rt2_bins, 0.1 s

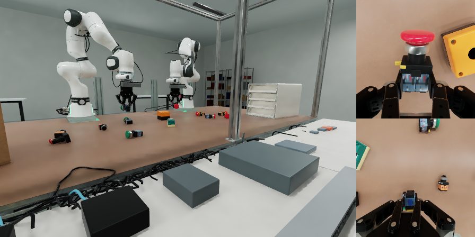R 383 -319 116, -1 -2 -100, -2 -100 2, 30. L 346 97 109, 0 1 -100, -41 -91 -1, 36. Camera 1474 -734 245, -78 60 -17, 61 80 1

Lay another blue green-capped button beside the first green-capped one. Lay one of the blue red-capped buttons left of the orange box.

0 121 145 127 128 128 128 254 122 128 120 127 128 143 255
